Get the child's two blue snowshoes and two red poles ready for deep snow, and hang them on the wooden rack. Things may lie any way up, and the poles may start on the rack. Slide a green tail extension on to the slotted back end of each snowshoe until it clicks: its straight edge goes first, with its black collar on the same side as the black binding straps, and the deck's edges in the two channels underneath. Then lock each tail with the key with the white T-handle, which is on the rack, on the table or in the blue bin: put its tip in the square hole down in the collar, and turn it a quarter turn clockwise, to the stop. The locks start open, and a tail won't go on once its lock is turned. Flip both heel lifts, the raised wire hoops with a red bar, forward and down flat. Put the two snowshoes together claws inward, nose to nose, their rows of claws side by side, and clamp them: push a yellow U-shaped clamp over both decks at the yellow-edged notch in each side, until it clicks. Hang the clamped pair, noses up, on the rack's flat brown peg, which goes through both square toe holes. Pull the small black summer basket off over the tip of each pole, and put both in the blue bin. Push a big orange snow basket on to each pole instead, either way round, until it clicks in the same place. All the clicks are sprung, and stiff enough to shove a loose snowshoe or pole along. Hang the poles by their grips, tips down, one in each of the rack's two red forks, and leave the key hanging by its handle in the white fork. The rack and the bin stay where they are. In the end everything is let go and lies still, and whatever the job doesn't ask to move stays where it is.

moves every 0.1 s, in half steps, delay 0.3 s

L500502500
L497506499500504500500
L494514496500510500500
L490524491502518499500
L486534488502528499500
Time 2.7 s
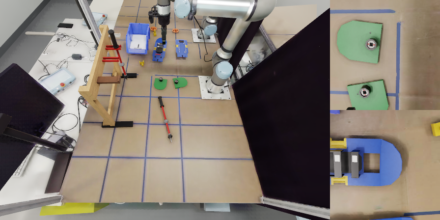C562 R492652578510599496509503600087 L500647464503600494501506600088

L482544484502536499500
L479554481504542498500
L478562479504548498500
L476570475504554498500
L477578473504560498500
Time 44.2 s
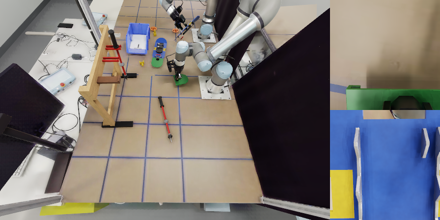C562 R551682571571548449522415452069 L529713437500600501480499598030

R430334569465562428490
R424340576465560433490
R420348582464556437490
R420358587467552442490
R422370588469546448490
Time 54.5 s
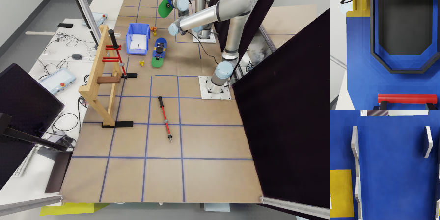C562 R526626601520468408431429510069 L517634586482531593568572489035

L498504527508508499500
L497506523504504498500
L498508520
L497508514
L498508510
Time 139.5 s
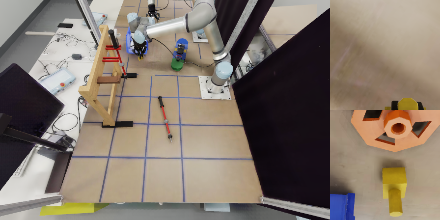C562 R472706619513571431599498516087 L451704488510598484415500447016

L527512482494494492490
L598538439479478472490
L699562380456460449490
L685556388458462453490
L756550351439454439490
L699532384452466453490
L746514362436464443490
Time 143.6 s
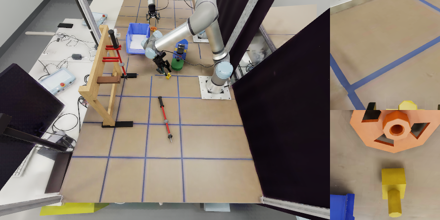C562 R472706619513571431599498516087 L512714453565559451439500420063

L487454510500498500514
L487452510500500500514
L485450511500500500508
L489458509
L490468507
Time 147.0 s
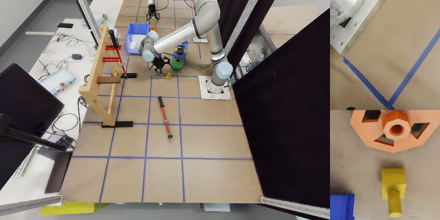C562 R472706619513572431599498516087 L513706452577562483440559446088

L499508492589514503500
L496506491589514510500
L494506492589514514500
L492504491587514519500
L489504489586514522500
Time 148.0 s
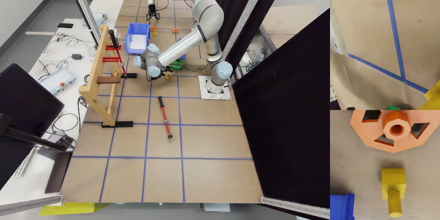C562 R472706619513572431599498516087 L513708449573562529432570522088

L479498487562510539500
L479498487559510540500
L479498487551508539500
L481496486547508539500
L481496486542506536500
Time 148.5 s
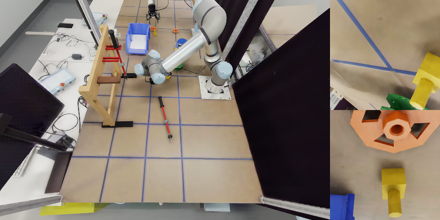C562 R472706619513572431599498516087 L509708447564560548424543548088

L484496487536506533500
L484496487530504530500
L487498490525504524500
L490498491519502520500
L493498494514502513500
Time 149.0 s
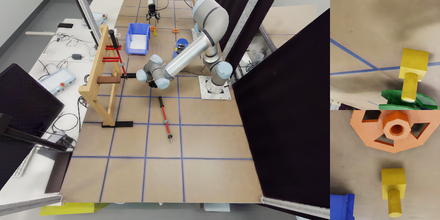C562 R472706619513572431599498516087 L506708445554558560420515558088

L497500497508502509500
L497500499504500505500
hold
hold
hold
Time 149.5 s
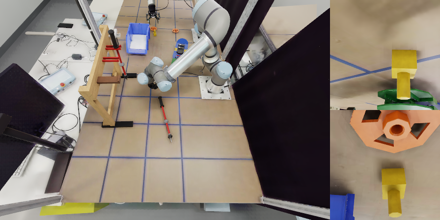C562 R472706619513572431599498516087 L505707444549557565420501560088

hold
hold
R501508491500500500463 L508506508500502500462
R502516484501500502462 L513512516500502500462
R505524476501500502462 L518520523500502500462
R506528469 L522524530
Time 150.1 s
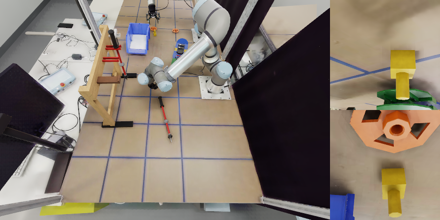C562 R472706619513572431599498516087 L505707444549557566420500560088

R506530467499500503476 L522526532500500500470
R507532466500500504490 L523526534500500500484
R505526472 L521522528
R505526472 L521522528
R505526472 L521524528
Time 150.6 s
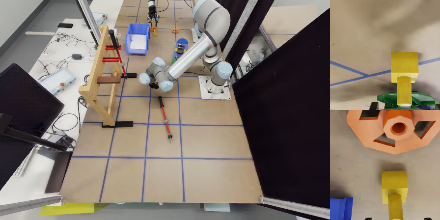C562 R473709616512572431599498516049 L507710447549557565420500560051

R505528472 L522524530
R504530470 L522526532
R505528472 L522524530
R504526474 L518522527
R504522479 L517518523
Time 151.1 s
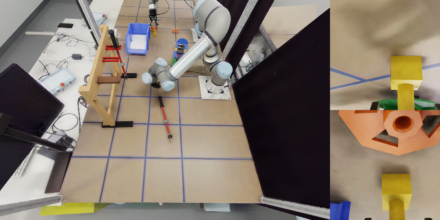C562 R474714612511572431599500516050 L510714451549557566420500560050

R504516483 L512514517
R502510488 L507508512
R501506493500500500460 L505504507500500500460
R500504496500500500460 L502502504500500500460
R501504497500500500460 L501502502500500500460
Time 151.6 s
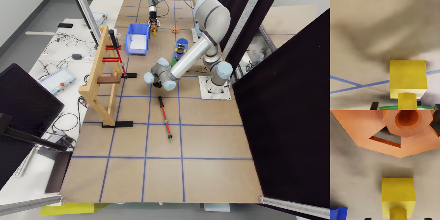C562 R474717609511572431599500516050 L513717455549557566420500560050

hold
R501502497500500500463 L501500502500500500460
R502500499500500500478 L501500502500500500472
R500500500500500500483 L500500500500500500484
R500500500500498500483 L500500500500500500484
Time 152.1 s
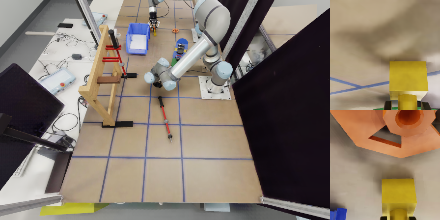C562 R474718608511572431599500516019 L513717455549557566420499560022

R500500500500498500483 L500500500500500500484
hold
hold
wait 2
R501488502502508499490 L500488500495500504490
R501476502504514498490 L499478498488500507490
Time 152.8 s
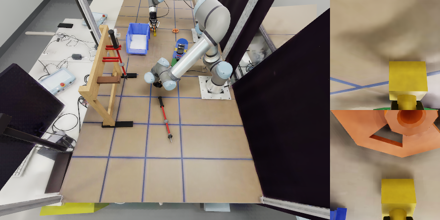C562 R474718608511572431599500517016 L514717455549557566420499560017

R501464502504520498490 L499466498483500512490
R499458503506524498490 L499462498481500512490
R497454503507534497490 L499460498474500520490
R497454503509544496490 L499460498465500526490
R495452504511554495490 L498458496459500531490
R495452504511560495490 L498458496454500535490
R495450504513562494490 L498456494450500537490
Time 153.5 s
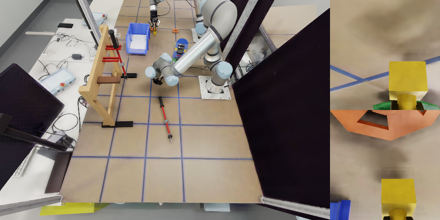C562 R474713607505573432600499506016 L513713455545566560420500560017

R495450504513564494490 L498456494451500538490
R498450505513564494490 L496456495449500539490
R498450505513566494490 L496456495449500539490
R498450505513566494490 L496454495449500539490
R498450505513566494490 L496454495449500539490
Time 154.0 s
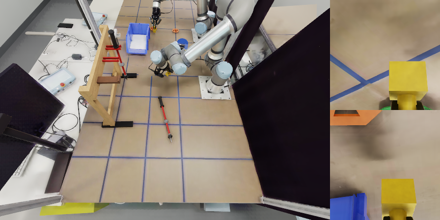C562 R474707608488578438597496476016 L513706455532585542420500560017

R498450505513566494490 L496454495449500539490
R497450503513566494490 L496454495449500539490
R497450503514566496490 L496452495449498539490
R498450505514566496490 L496452495449498539490
R498458505512552497490 L498462496462498529490
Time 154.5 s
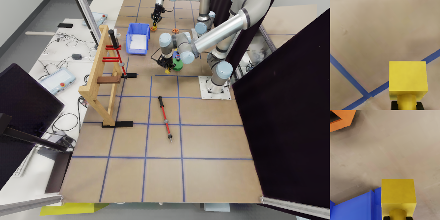C562 R474700608471582451583496444016 L513700454513598517421500561017

R500468504507540497490 L498474496474500520490
R499476503506528498490 L499484498485500511490
R499482503504520498490 L499492498493500505490
R499486503504516498490
R499488503504512498490
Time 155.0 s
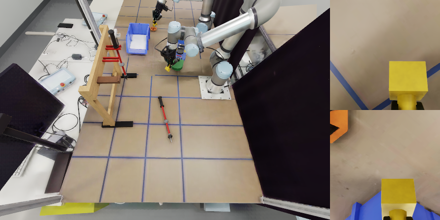C562 R473693609461586466563498422016 L512694454496600495420500560017

R499488503504512498490
R499488503504512500490
R499488503504512500490
R501490502503512501490
R501490502502512499490
